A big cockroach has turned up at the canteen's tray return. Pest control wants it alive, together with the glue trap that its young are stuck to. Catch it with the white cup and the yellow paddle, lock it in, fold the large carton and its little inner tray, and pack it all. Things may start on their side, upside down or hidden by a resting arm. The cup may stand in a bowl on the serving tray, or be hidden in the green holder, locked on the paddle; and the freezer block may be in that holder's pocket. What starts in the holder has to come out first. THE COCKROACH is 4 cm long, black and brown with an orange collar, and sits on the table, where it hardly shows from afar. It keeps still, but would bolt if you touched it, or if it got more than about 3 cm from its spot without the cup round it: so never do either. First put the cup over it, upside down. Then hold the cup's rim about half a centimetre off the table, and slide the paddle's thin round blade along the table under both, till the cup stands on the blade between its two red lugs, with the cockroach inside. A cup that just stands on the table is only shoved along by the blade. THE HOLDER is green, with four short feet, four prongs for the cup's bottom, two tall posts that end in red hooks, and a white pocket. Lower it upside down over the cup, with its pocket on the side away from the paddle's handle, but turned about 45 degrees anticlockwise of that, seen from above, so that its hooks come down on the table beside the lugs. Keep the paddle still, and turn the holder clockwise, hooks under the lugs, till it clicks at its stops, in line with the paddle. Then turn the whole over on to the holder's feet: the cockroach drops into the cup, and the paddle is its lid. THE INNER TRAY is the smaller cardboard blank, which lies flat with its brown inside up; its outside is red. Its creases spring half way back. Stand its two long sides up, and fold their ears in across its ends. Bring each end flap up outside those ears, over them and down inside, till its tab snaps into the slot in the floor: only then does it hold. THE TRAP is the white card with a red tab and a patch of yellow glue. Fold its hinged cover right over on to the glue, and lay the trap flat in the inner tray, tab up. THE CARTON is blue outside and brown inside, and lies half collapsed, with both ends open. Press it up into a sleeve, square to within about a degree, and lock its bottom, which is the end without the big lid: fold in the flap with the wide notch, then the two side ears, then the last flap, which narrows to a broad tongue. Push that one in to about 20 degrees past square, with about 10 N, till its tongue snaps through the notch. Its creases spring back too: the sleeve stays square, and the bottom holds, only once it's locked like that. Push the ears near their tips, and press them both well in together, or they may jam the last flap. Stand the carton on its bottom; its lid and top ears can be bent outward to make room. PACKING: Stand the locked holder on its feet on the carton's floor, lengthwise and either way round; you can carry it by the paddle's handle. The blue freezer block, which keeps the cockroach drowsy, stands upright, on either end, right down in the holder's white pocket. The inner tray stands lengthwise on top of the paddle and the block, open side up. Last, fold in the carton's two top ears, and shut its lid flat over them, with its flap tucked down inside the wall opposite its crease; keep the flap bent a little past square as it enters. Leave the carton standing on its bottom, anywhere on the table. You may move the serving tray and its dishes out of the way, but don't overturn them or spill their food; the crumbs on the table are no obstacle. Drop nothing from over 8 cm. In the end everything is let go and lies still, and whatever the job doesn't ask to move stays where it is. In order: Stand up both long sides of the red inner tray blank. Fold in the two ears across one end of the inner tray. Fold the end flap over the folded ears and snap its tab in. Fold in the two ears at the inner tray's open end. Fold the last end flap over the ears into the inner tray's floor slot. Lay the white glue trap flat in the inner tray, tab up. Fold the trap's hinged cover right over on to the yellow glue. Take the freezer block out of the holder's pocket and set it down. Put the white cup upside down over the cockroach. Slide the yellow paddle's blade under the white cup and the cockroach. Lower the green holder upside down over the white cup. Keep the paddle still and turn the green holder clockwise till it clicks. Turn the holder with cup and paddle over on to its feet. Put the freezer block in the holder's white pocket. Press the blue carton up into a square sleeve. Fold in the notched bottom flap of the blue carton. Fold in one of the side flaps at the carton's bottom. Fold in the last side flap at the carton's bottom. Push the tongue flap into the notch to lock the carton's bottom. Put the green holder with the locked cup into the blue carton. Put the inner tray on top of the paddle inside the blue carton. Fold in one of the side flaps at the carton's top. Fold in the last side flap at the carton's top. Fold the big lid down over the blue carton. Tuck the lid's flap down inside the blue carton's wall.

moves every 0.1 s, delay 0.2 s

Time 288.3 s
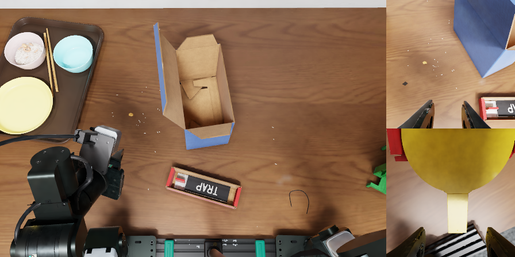C570 R623694276508599512585500448048 L458662297524565572595501468022

R499524502
R498518501499500503500
R498510501
R498506501
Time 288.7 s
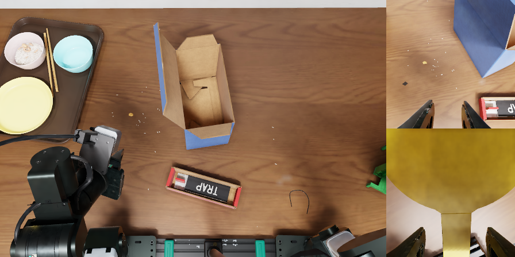C570 R624703276509599513585499448048 L458662297524565572595501468022

R498505501
R498504501
R498504501
R498504501
R498504501
R498504501
R499504501
R499502501
